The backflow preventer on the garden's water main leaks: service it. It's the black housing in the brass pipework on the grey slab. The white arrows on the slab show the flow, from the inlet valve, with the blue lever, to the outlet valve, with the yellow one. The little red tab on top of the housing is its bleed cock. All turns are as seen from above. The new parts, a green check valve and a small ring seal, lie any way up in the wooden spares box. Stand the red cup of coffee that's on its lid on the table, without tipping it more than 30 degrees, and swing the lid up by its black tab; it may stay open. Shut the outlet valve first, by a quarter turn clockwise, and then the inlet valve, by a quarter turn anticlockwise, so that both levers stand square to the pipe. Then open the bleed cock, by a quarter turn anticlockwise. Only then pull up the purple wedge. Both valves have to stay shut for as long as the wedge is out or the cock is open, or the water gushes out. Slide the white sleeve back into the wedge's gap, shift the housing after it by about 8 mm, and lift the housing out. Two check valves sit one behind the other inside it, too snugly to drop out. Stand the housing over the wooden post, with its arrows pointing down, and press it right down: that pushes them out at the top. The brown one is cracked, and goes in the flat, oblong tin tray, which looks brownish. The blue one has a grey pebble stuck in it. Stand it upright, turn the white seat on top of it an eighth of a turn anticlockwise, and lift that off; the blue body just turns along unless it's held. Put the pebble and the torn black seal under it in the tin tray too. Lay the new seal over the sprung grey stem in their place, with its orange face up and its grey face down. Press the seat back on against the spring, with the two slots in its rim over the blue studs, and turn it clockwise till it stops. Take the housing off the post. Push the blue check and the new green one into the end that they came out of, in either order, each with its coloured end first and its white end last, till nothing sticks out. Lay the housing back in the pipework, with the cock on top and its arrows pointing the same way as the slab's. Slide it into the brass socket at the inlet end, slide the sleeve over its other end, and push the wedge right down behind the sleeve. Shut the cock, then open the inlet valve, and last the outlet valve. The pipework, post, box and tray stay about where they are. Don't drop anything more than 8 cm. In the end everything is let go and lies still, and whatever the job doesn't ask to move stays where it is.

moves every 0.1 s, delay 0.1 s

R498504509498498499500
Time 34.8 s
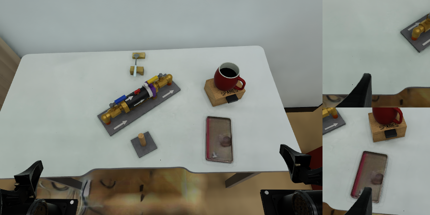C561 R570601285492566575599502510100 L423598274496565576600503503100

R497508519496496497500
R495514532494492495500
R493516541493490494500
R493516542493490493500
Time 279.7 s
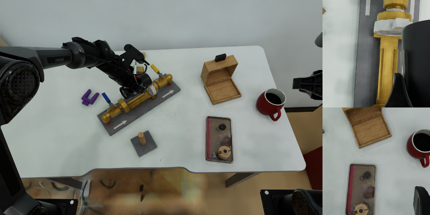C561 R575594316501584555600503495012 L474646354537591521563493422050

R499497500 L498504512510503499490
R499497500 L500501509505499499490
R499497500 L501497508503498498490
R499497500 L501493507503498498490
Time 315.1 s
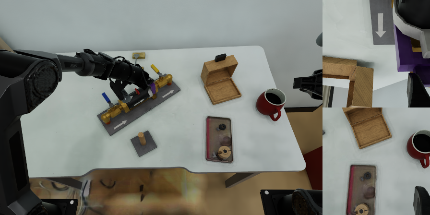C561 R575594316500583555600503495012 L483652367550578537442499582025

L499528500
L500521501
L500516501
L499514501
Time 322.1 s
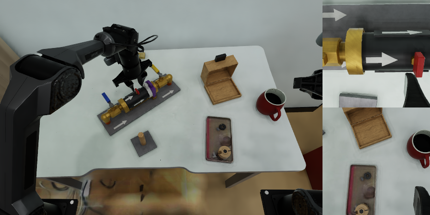C561 R575594316500583555600503495012 L472651358501600500581499559030

L499521498
L498517497
L498510497
L498506497
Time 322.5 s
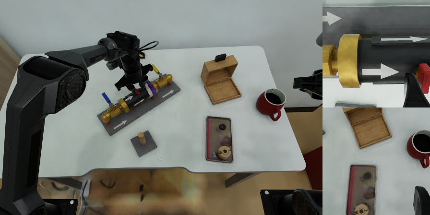C561 R575594316500583555600503495012 L472657359501600501581499559030

L498504497
L498503497
L498503497
L498503497
L498503497
L498503497
L498502498
L498502498
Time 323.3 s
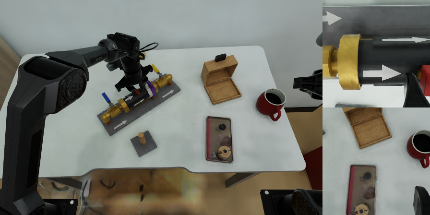C561 R575594316500583555600503495012 L472658358501600500581499559030

L498502498
L498502498
L498502498
L498502498
L499501498
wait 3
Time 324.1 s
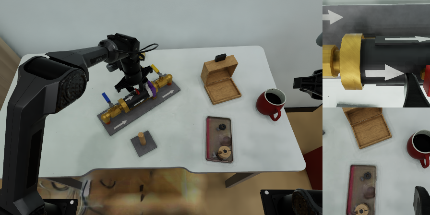C561 R575594316500583555600503495012 L472658358500600500581500559030

L500500500500500500469
L500500500500500500469
L499500501500500500483
L500500501500500500494
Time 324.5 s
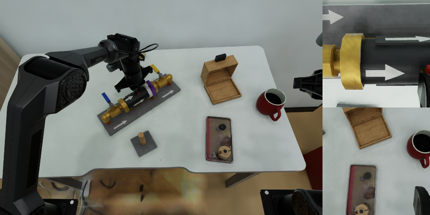C561 R575594316500583555600503495012 L472658358500600500581500559007

L500499501500500500494
L500499501500500500494
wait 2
L500499501500502500494
L500499501500504500494
L500500501501516500494
L500500502501527501494
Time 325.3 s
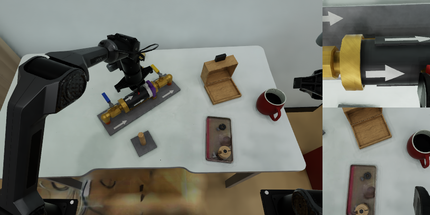C561 R575594316500583555600503495012 L472658358500600500583500556007

L500500501501539501494
L500499501501545501494
L500499501501549501494
L500500500501549501494
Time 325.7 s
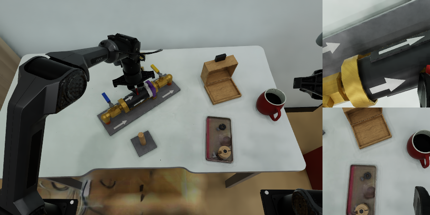C561 R575594316500583555600503495012 L472658357500600500598500518007

L500500501501549501494
L500500501501549501494
L501499500501549501494
L501500500501549501494
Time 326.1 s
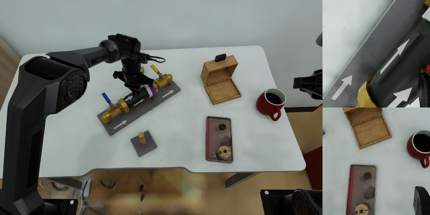C561 R575594316500583555600503495012 L472658357500600499593500464007

L501500500501546501494
L501500500501544501494
L501500500501531501494
L502500499501519500494
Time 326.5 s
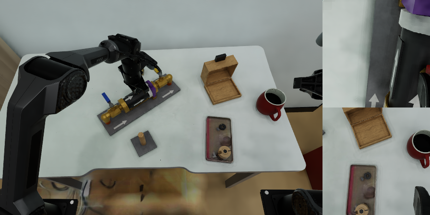C561 R575594316500583555600503495012 L471658357500600499564499424007

L502500499501508500494
L501500500501504500494
hold
hold
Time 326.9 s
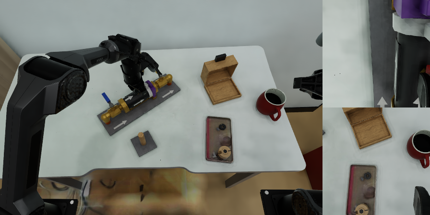C561 R575594316500583555600503495012 L472658357500600499557500418007

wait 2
L501500500500502500533
L501500500500501500533
L500496499500500500525
L500493499499498500506
L498479498499496500500
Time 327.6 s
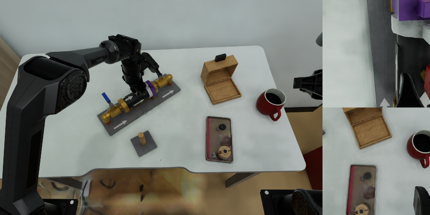C561 R575594316500583555600503495012 L472658357500600500554500416038

L496465497500494500500
L478462492500483499500
L460468486499472499500
L440481479498459499500
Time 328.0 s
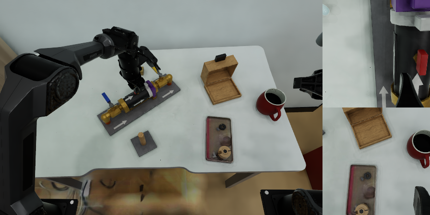C561 R575594316500583555600503495012 L469649356501600501558501419039

L428490477498452499500
L428495478499451499500
L433497480500452499500
L454501486501464498500
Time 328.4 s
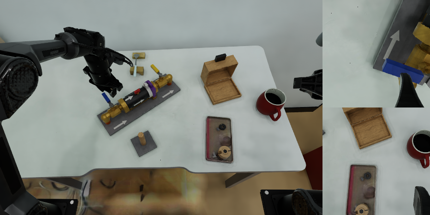C561 R575594316500583555600503495012 L447646348499600499588501453039

L473505492501476498500
L490503497501486498500
L498501500500491498500
L500498500500493498500
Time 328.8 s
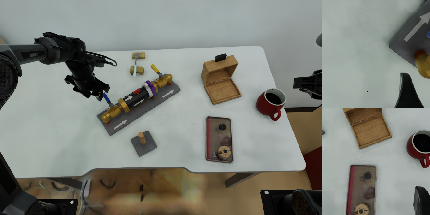C561 R575594316500583555600503495012 L437647345498600500596501473039

L500498500500494498500
L500498500500494499500
L500498500500494499500
L500498500500494499500
L500498500500495499500
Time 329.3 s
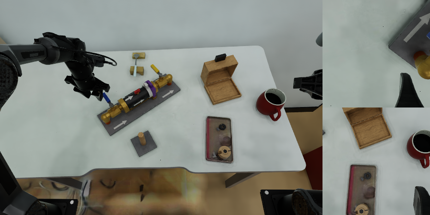C561 R575594316500583555600503495012 L437647345499600500597501474039

L500498500500495499500
L500498500499495499500
L500498500499495499500
L500498500499495499500
L500498500500495499500
L500498500500495499500
L500498500500495499500
L500498500499496499500
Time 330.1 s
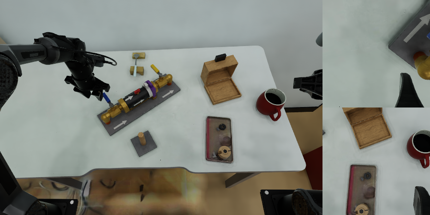C561 R575594316500583555600503495012 L437647345499600500597501475039

L500498500499496499500
L500498500500496499500
L500498501500496499500
L500498501500496499500
L500498500500496499500
L500498500500496499500
L500498500500496499500
L500498500499496499500
L500498500499496499500
L500498500500496499500
L500498501500496499500
L500497501500496499461
L500497501500496499461
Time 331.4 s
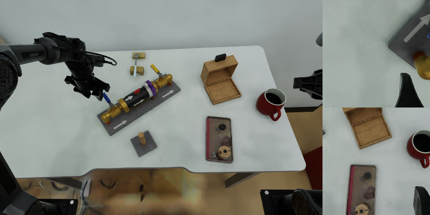C561 R575594316500583555600503495012 L437647345499600500597501475032

L501502501500496498475
L501506502500496498495
L501516502500496499500
L501527501500496499500
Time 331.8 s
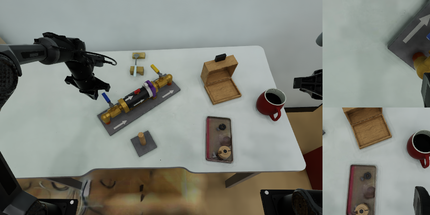C561 R575594316500583555600503495012 L437648346499600500597501476000

L501526501499496499500
L501522499499497499500
L506512503499497499500
L511505507500496499500
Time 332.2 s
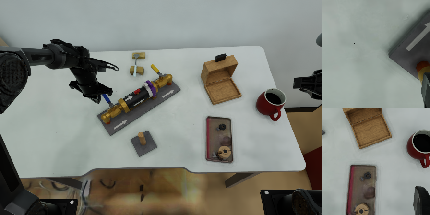C561 R575594316500583555600503495012 L437655346499600500597501476000

L518502513500496499500
L523499517500497499500
L526498516500497499500
L530498514
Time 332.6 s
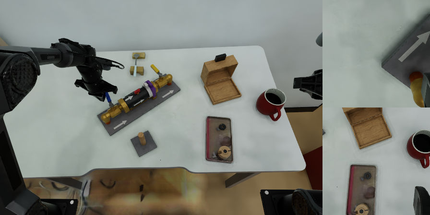C561 R575594316500583555600503495012 L442656349499600500597501477000

L532499509
L533499504
L531499497
L529500492
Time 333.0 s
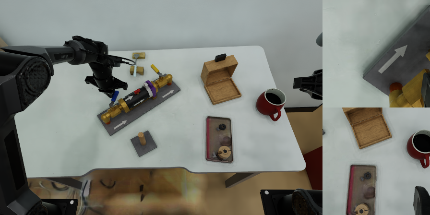C561 R575594316500583555600503495012 L450656352500600501597501477000

L524500490
L519500489
L512501490
L508501492
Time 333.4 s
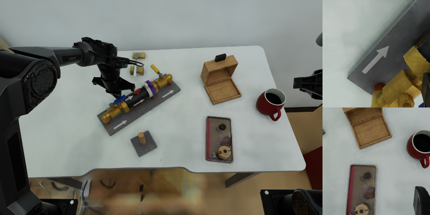C561 R575594316500583555600503495012 L456656351499600502597501477000

L504501496498498499500
L500500501498498499500
L497489505
L494478510
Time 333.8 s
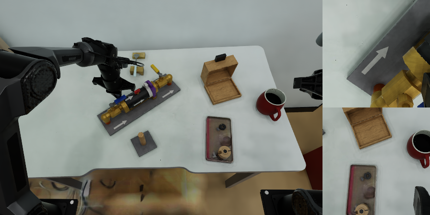C561 R575594316500583555600503495012 L456656351499600502597501477000

L493472509
L495470506
L498478503
L500486501
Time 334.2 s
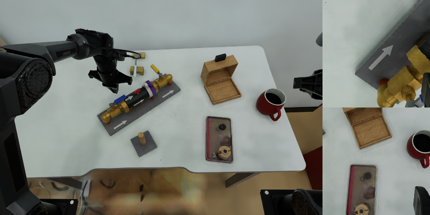C561 R575594316500583555600503495012 L454649353499600501597501478000

L501493500
L501495501
L501495501
L501495501
L501495501
L501495501
L501495501
L501495501
L501495501
L501495501
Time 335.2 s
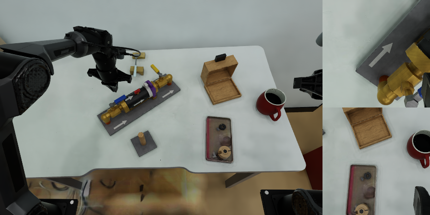C561 R575594316500583555600503495012 L454648353500600501598501478000

L500496501
L500498501
hold
hold
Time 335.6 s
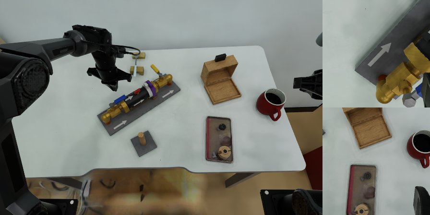C561 R575594316500583555600503495012 L454647353500600501598500478000

L509499508503501499500
L518498516506503498500
L537496531512506496500
L552497540516509494500
L562497548520511493500
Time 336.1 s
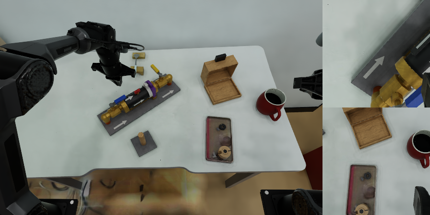C561 R575594316500583555600503495012 L460645360503600508597499475000

L565496551521512493500
L565496552521512493500
L564496552522512493500
L553501543519510494500
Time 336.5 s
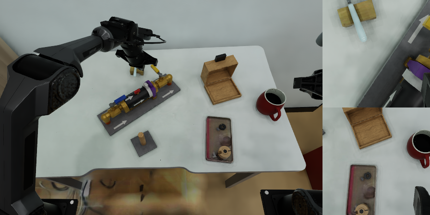C561 R575594316500583555600503495012 L481643376514595529593498464000

L543507535515509496500
L526510521509506498500
L513511511505504500500
L505515504503502501500
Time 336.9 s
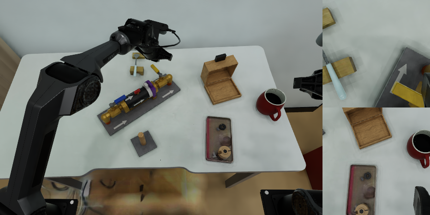C561 R575594316500583555600503495012 L493645386521589540590498456000

L503520503
L503526503
L502532501
L500528498
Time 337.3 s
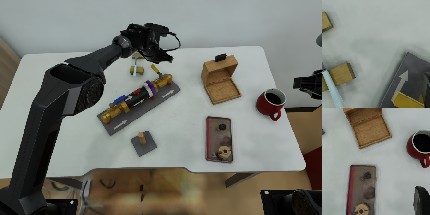C561 R575594316500583555600503495012 L494650387522588542590499456000

L497521496
L490513493
L484508491
L480505486
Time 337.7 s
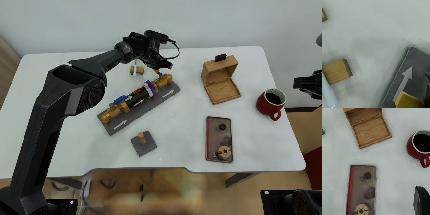C561 R575594316500583555600503495012 L493655386522588542589499455000

L478507481
L482510475
L486513470497500501500
L492515467496500502500
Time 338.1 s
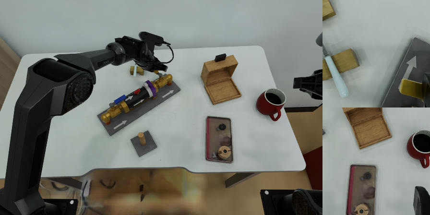C561 R575594316500583555600503495012 L488652381523586545589500454000

L496516466496500502500
L501515470497500502500
L507509478
L507503489
